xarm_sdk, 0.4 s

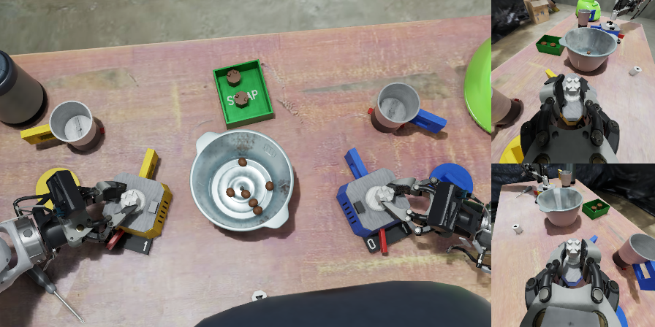R 331 -225 121, 42 87 -26, 90 -43 4, 26. L 367 213 107, 37 -89 -26, -92 -40 6, 26. Camera 194 27 1082, 22 -2 -98, -9 -100 0
right.set_servo_cartesian([331.0, -224.9, 121.4, 172.3, -74.7, 71.9])
right.set_gripper_position(181)
left.set_servo_cartesian([366.6, 212.6, 106.6, 166.8, -74.7, -53.9])
left.set_gripper_position(182)

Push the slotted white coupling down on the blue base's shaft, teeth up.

right.set_gripper_position(0)
left.set_servo_cartesian([364.4, 212.7, 104.3, 166.7, -74.0, -53.7])
left.set_gripper_position(327)
